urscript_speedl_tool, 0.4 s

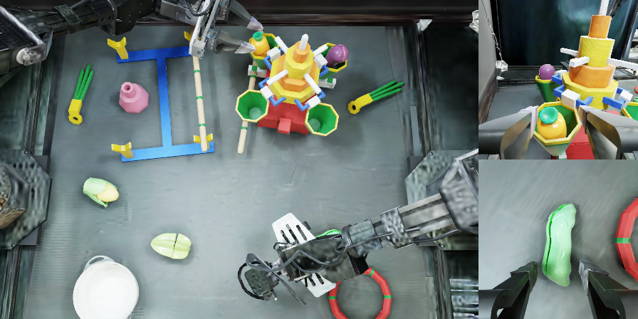R 151 888 55, 26 96 15, 49 0 -87, 44. L 31 761 451, 95 11 -30, -29 -9 -95, 42. Camera 908, 0 97 26, 100 0 0

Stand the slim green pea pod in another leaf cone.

speedl(in_tool([0.001, 0.001, 0.000, 0.00, 0.00, 0.00]), a=5) # right
rq_move(74) # right
speedl(in_tool([0.008, -0.002, -0.024, 0.00, 0.00, 0.00]), a=5) # left
rq_move(80) # left
